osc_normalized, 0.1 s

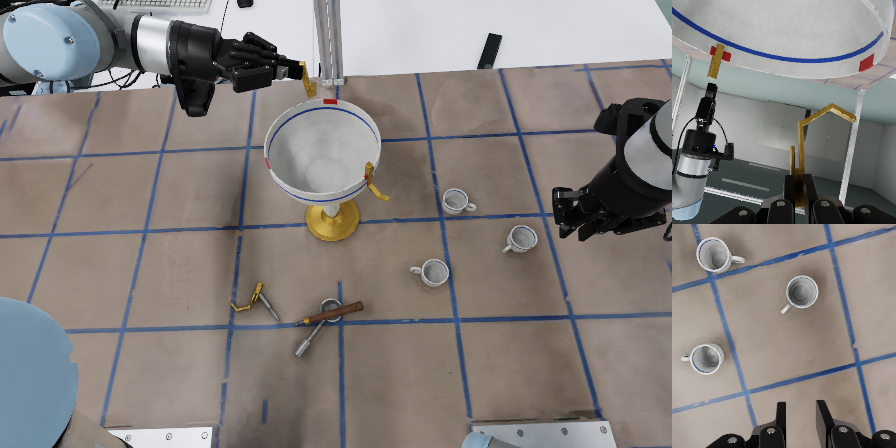R 384 -368 293, -1 0 -100, -25 -97 0, 24. L 624 37 403, -7 -97 -23, 98 -2 -21, 10. Camera 170 -36 814, 42 4 -91, -3 -100 -5

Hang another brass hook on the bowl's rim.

[0.000, 0.000, 0.000, 0.000, 0.000, 0.000, 0.46, 0.029, -0.026, -0.070, 0.014, -0.036, -0.021, 1.00]
